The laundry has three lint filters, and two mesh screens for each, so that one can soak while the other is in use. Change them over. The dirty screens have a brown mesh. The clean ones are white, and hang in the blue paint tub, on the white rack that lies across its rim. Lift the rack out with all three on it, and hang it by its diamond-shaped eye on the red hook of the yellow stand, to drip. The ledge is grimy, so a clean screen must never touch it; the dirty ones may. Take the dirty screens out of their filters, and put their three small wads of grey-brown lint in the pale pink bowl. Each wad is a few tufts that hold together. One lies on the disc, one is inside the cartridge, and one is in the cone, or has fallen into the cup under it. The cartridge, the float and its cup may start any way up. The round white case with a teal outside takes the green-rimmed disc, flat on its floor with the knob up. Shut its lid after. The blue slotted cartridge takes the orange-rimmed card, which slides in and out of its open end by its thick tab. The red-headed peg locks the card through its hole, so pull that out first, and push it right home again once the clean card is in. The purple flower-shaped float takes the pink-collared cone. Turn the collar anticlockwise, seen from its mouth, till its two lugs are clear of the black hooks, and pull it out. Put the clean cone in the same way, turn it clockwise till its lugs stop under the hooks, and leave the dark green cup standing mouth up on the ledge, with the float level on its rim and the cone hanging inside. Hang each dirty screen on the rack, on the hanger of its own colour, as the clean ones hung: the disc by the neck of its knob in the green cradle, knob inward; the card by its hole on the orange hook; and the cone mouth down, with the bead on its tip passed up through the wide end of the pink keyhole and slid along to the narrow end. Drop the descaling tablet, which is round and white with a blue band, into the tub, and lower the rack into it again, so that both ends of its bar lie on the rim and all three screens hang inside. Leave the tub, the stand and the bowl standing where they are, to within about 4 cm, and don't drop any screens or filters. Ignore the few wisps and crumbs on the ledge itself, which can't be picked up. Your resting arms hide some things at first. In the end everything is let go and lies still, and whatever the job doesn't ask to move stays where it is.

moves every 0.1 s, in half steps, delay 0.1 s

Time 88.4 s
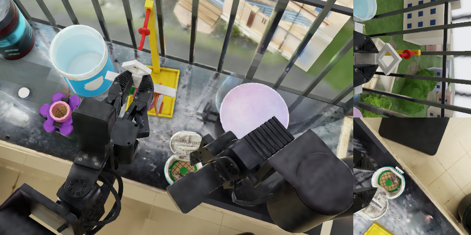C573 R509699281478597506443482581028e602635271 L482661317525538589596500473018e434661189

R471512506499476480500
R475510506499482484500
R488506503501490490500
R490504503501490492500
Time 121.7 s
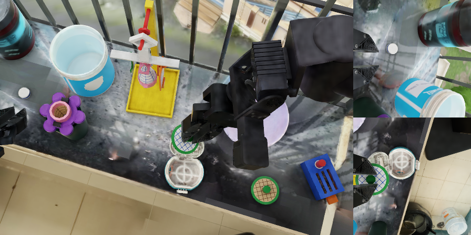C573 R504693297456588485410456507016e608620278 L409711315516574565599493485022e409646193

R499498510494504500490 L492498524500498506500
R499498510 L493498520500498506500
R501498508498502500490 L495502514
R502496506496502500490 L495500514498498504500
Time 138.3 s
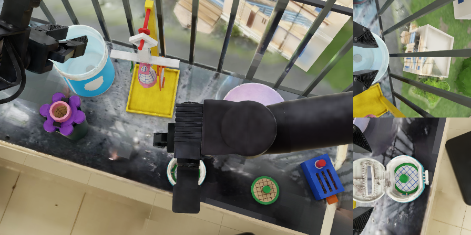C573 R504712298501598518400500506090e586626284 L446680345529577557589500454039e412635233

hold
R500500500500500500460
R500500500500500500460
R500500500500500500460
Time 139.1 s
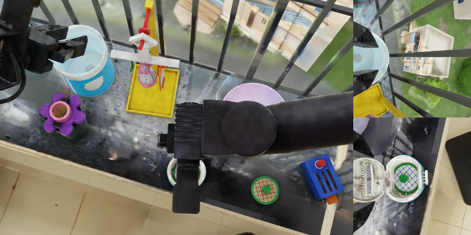C573 R504713297501598518400500506074e586627284 L446680345529577557589500454039e412635233

R500494496530500498490
R499494482534498498490
R499494480534498498490
R499496480534498498490
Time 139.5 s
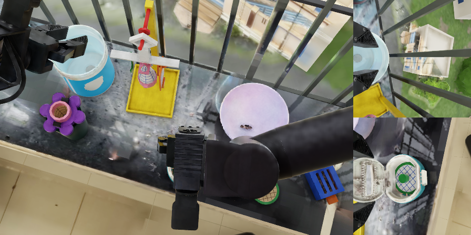C573 R504711299502592539400500506074e584630282 L446680345529577557589500454039e412635233

R499498480534498498490
R499498480534498496490
R501500482534500496490
R501502484534500496490
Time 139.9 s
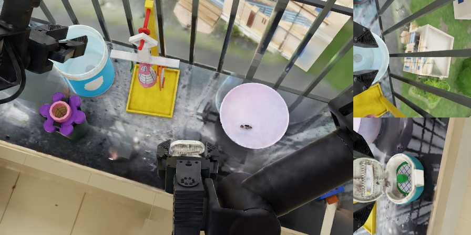C573 R504709297503578563400499505074e580636278 L446680345529577557589500454039e412635233

R501502484534500496490
R501502484534500496490
R516514479530506496490
R516514479530506498490
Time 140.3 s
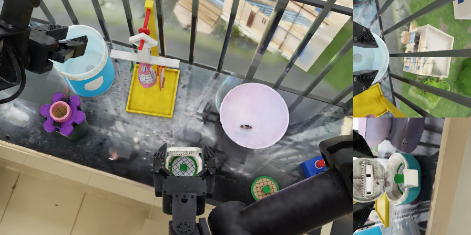C573 R502707296502557582400499503074e580649265 L446680345529577557589500454039e412635233

R509510483532504498490
R505506484534502496490e489538425
R505506486534502496490e485534429
R505510484532504496490
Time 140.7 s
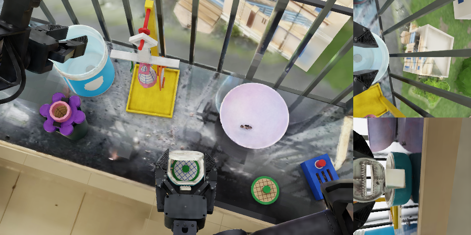C573 R503707293503533594400499504074e579658250 L446680345529577557589500454039e412635233

R503508486534504498490
R501506488536502499490e467522435
R505508488534502496490e463518433
R509512491518504497490
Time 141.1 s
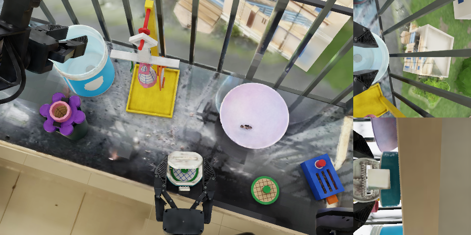C573 R503706291504506600400499504074e573663239 L446680345529577557589500454039e412635233

R506508496
hold
R502498504
R502498502
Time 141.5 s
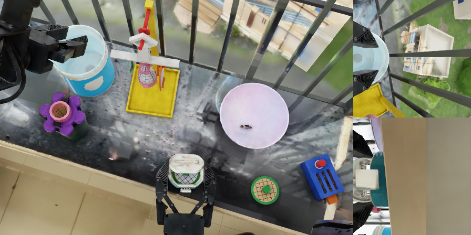C573 R504708290505501600400500505074e571664235 L446680345529577557589500454039e412635233

R502498502
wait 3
R500498500500500500515
R500500500500500500515
R500500500500500500513
R502500502500500500506
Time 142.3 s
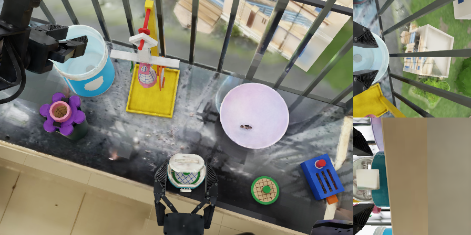C573 R504708290505501600400499505084e571664235 L446680345529577557589500454039e412635233

hold
hold
hold
hold
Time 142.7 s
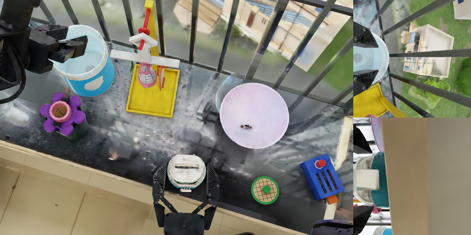C573 R504708290505501600400499505087e571664235 L446680345529577557589500454039e412635233

R499468490498498500500
R499434482496496502500
R499440508483490507500e580492500
R505462538473484512500e590486502
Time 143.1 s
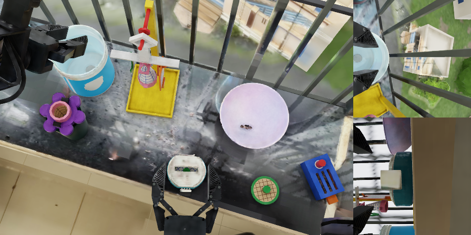C573 R503700289502505600400499502087e578663237 L446680345529577557589500454039e412635233

R520478550469486512500
R521480548469486512500
R521480546469488510500e575470521
R525482542467490508500e569468519
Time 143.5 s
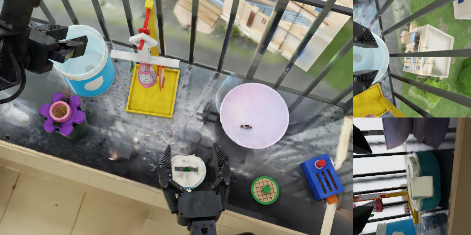C573 R505697297490527596401491493087e594658240 L446680345529577557589500454039e412635233

R534490525464496505500
R539492517466498502500
R540494507468500500500
R544498499466504498500
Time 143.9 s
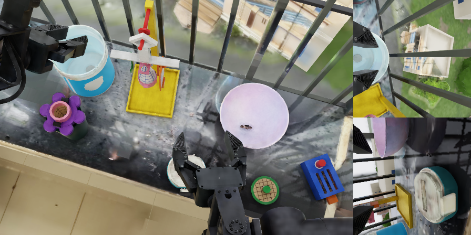C573 R512697301486552585401486493087e606652244 L446680345529577557589500454039e412635233

R545502489466506496500
R545500485468508494500
R548506475466510494500e522484498
R548506473466510496500e523486494
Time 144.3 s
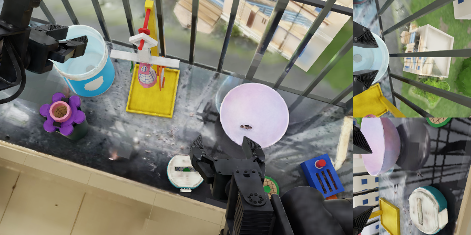C573 R521698298492572569401489501087e612646248 L446680345529577557589500454039e412635233

R549512465466512496500
R549512463466512496500
R545512461466512498500
R547510463468512498500
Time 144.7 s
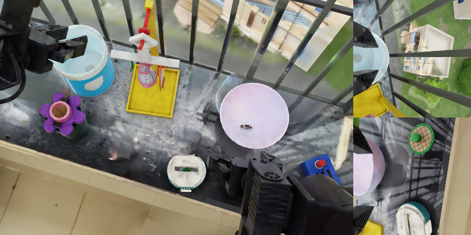C573 R531701290499588548401493511087e616643247 L446680345529577557589500454039e412635233

R545510461466512500500
R545510463466512502500
R529504482482508501500
R523504484484508501500
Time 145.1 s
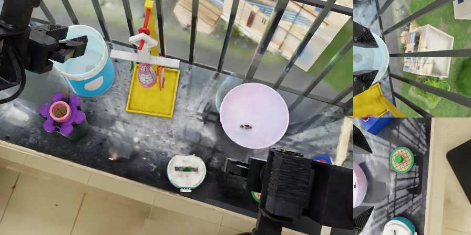C573 R539703283502596527402497520087e621638248 L446680345529577557589500454039e412635233

R522508472478508502500
R526506478480508503500
R517506487488504501500e515476509
R515506491490504501500e513476511
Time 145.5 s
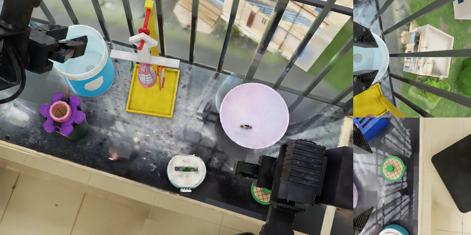C573 R543704278501599514403498525087e625634247 L446680345529577557589500454039e412635233

R515504489490502501500
R515504491490504499500
R513504491490504499500
R513504491490504501500
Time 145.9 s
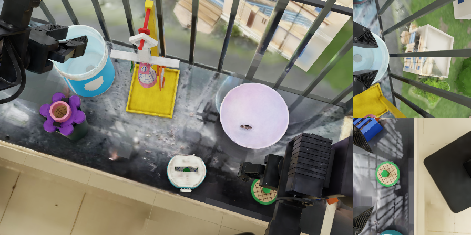C573 R545704275501600506404499527087e627631248 L446680345529577557589500454039e412635233

R513504493492504501500
R513504493492502501500
R506504494e506486506
R506502498e503490508
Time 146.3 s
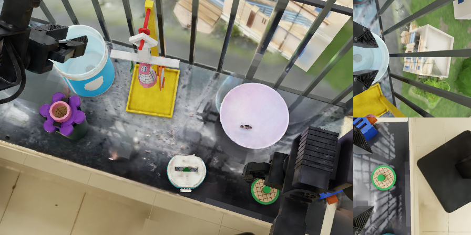C573 R547705274499600500404499529087e628629248 L446680345529577557589500454039e412635233

hold
hold
hold
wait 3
R498522500500500500460
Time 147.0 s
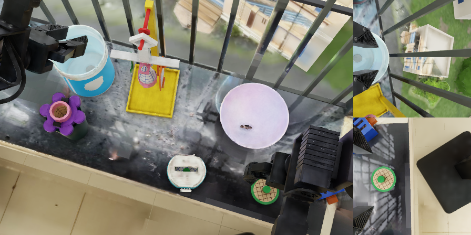C573 R548705274499600500404499529087e629628249 L446680345529577557589500454039e412635233

R498540500500500498460
R500542496498500498460
R500534494498500500466
R502530498500500500478
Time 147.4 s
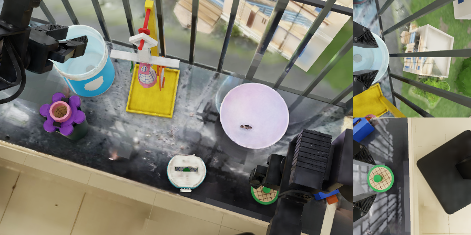C573 R547711274500600500404500530045e628630249 L446680345529577557589500454039e412635233

R502528496500500500487
R500524496498500500495
R500514496
R500512498
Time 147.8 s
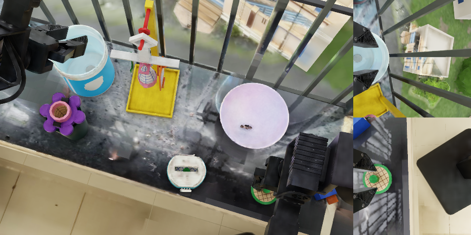C573 R547715274499600500405499530029e627631248 L446680345529577557589500454039e412635233

R500514498
R500518498
R500518496
R500514496
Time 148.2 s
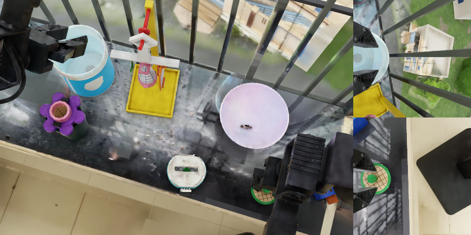C573 R547718274499600500405499530028e626632248 L446680345529577557589500454039e412635233

R500508496
R500504498
hold
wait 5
R500500500500500498472 L500500500502500500479
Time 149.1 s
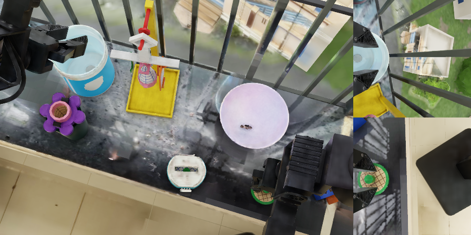C573 R547719274499600500404500530028e626632248 L446680345529577557589500454039e412635233

R500500500500500500472 L500500500502500500479
R500500500500500500481 L500502498500500498484
R502500500500500500485 L500500498500500498494
R502500500500500500485
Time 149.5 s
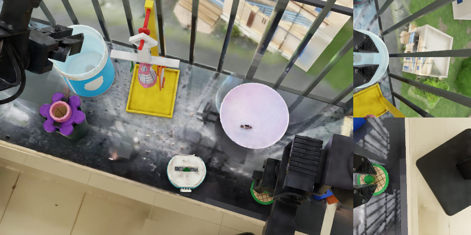C573 R547719274500600500404500530017e626633248 L446680346530577557589500454020e412635233

R500500500500500500485
hold
R500482500 L514496473501502488500
R498464500 L526492446500504478500
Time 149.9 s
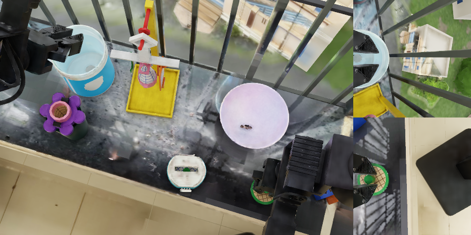C573 R547719273500600499404500529017e626632248 L447680345531576557589498454019e412636231

R496458504502500502490 L520498439500502478500
R473460512505506510490 L523504437498502476500
R453458517507512519490 L527506434498500474500
R449464512507512519490 L522508441498500478500
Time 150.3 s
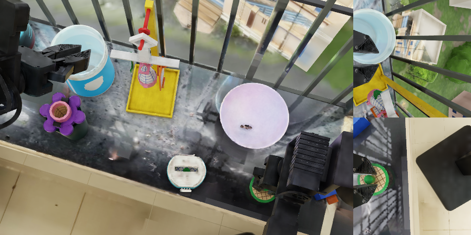C573 R544711274495600501405495532017e627631248 L452678334545569557586483452019e410641221

R447466512507512521490 L524514440496498476500
R439466514506514525490 L529516434494498471500
R449470512505512520490 L522518441494498477500
R449474512505512518490 L524520442496496478500
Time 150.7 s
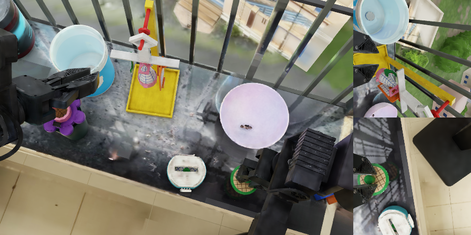C573 R533705278481598507411480540017e627632247 L457679322556561555582468453019e411646209

R443474518504514522490 L531518438496496474500
R449476516505510520490 L528524442494498475500
R451480518505512518490 L528526442496498476500
R444478522506514523490 L532524440498498474500
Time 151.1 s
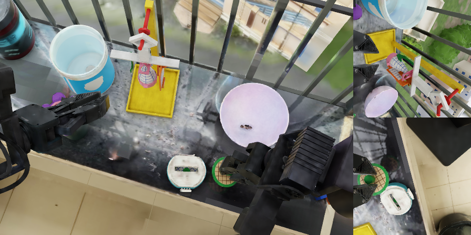C573 R523701281469594512418467547017e625635246 L463681312565552556576453455019e414650197

R449480518505512520490 L530530440496500476500
R452484521505512518490e479530482 L530530440496500476500
R446484528507514521490e473536480 L533528438498500472500
R452488525505514518490 L532530440498502476500
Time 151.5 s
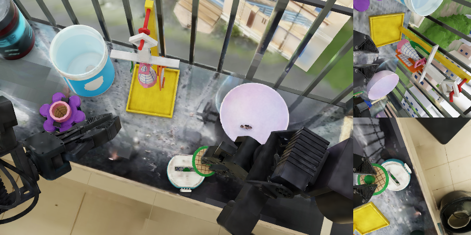C573 R513697286457588520428453552017e621640244 L469684301573540555566441455019e418652185

R450488528507516521490 L515524465497500488500
R441486536506518523490 L503512488
R456490523503512518490 L500502498
R456490527505512516490
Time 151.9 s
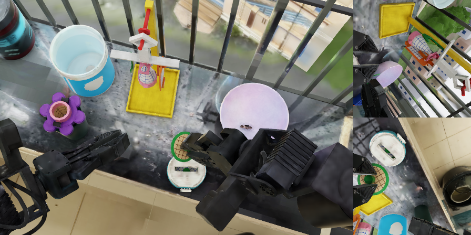C573 R502694292447580529442441556017e615647241 L472688295576534555561435455019e420653179

R456492533505516516490
R454492529505514516490
R475496514501508510490
R481496513501506508490
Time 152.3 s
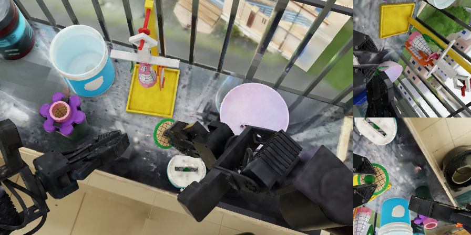C573 R494692298442573537454433559017e609652239 L472688295576534555561435455019e421653178

R479494517503508508490
R479496519503508508490
R481498511502506506490
R487498509500506504490
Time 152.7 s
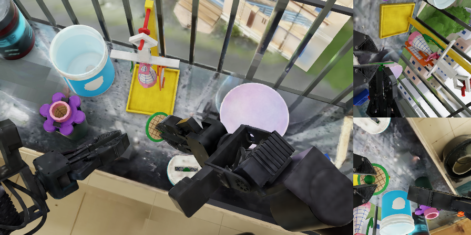C573 R490692301440568541461430559017e606654238 L472688295576534555561435455019e421653178

R487496507500504504490
R489496509502504504490
R489498509502504504490
R489498507502504504490
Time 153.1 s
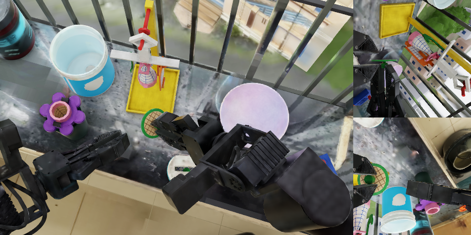C573 R488691303439567543464428560017e603655238 L472688295576534555561435455019e421653178

R489498507
R494500504
hold
hold
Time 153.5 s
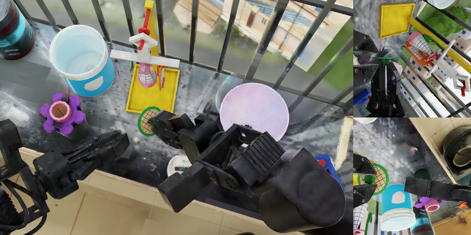C573 R487691303439565544466428560017e602656237 L472688295576534555561435455019e421653179

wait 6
L513506513
L524512522
L528510524
L522506522
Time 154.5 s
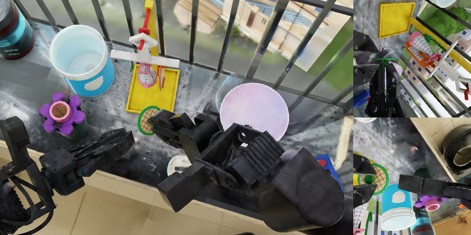C573 R486691304439565545466427560017e602656238 L475690297576534555561435456019e422654180

L515502517
L513502513
L511502511
L513502511
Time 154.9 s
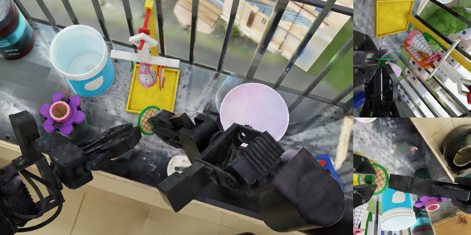C573 R486691304439565545466427560017e602656238 L478691300576534555561435455019e424656183

L511502511
L511502511
L509502511
L507502509
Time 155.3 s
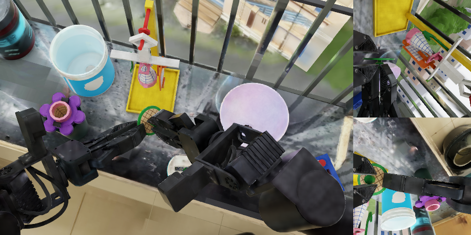C573 R486691304439565545466427560017e602656238 L480692301576534555561435456019e425656185

L504500506
hold
hold
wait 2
L502500500500500500481
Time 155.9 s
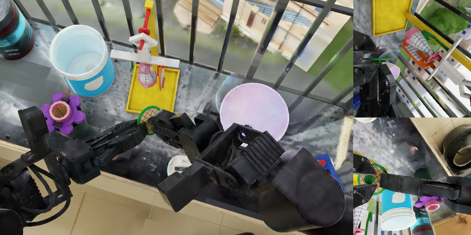C573 R486691304439565545466427560017e602656238 L480692302576534555561435455019e425657185

L500500500500500500481
L500500500500500500488
hold
hold
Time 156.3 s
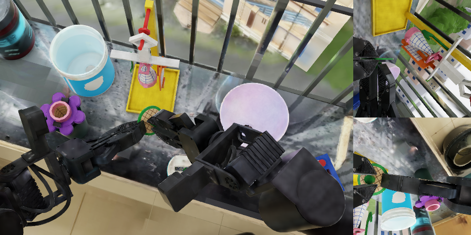C573 R487691304439565545466427560017e602656238 L481692302576534555561435455003e425657185

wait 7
R500500500500500502515
R500500500500500502515
R500500498500500500513
R502500498500500500506
hold
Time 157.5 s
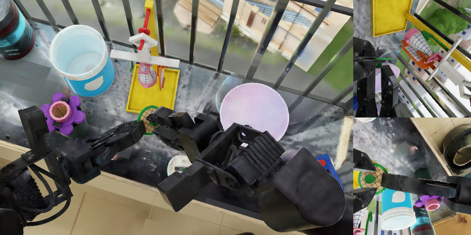C573 R486691304439565545467427560029e602656237 L480692302576534555562435455003e425657185

hold
hold
hold
R519482487
R538464473500498498500
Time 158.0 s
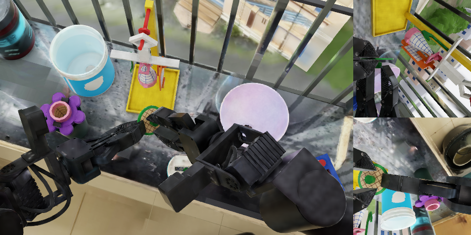C573 R487690303438565545467427560031e603656237 L481692302576534555561435455003e425657186

R536470477
R542492475503490490500
R558512468503480480500
R550512476503482482500
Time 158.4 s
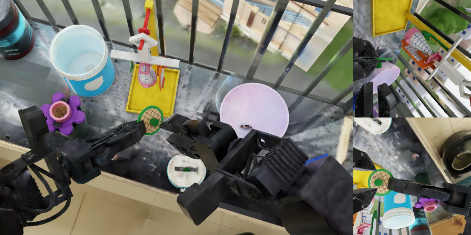C573 R495686298439567542460428557031e611651236 L481692302576534555561435455003e425657185

R550512480505482482500 L494492504505492512498
R556516470506478478500 L489484509508484523498
R548514479503484482500 L496484504507488517498
R548516479505482482500 L496486500507488517498
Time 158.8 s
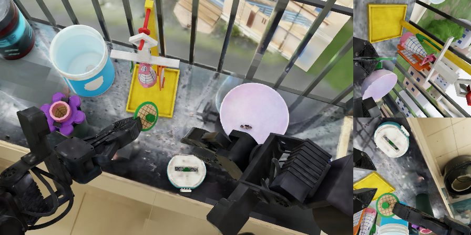C573 R505689292443574536443433548031e622642238 L479690304569539561570443458003e426657183

R558518476506476478500 L488486505508484525498
R547514483505484482500 L496484502507488519498
R549512488507484482500 L496484502507488519498
R558518478506476478500 L490484505508484525498
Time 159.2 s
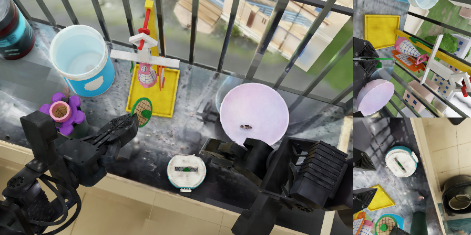C573 R515692288448580531430440537031e629633240 L476688305556545569582456463003e429657179

R549516484503482482500 L498484502507490517498
R549512491507484484500 L502486502507490517498
R559516484507478480500 L492486505508484523498
R553516488505482482500 L502482502507490517498
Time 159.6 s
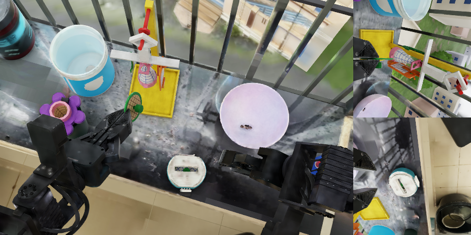C573 R525696284454585527418448524031e634623242 L473685307541549577591471470003e431658177

R551514492505482482500 L500484502505490516498
R561516488507478480500e518456499 L492484505508484523498
R555514494507484482500 L500480504509488517498
R557518490505484482500 L502484502507490517498
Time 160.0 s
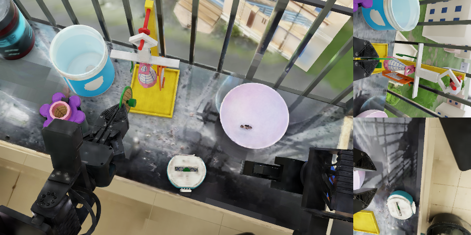C573 R536699281462589525410459510031e638614242 L471682308526550583597486478003e434659176

R565520487505480480500 L492484505506486523498
R561516492505482482500 L502482506507488517498e522508504
R561518492503482482500 L506486504506496506498e516506501
R569520491505480480500 L506494500
